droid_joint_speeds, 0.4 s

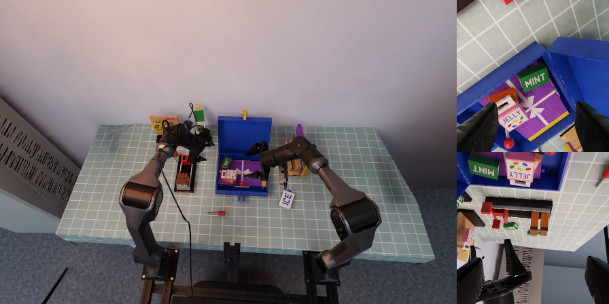R joints 19 96 -71 52 57 83, 309 -27 212, 8 74 -67, -100 2 -10, 78. L joints -11 106 -83 -25 56 -59, 399 136 159, 21 -38 -90, 80 -46 38, 58. Camera -126 20 1053, 50 3 -86, 2 -100 -2

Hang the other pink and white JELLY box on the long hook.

[0.00, 0.00, 0.00, 0.00, 0.00, 0.00, 0.20, -0.11, 0.10, 0.01, -0.16, 0.10, -0.47, 0.40]
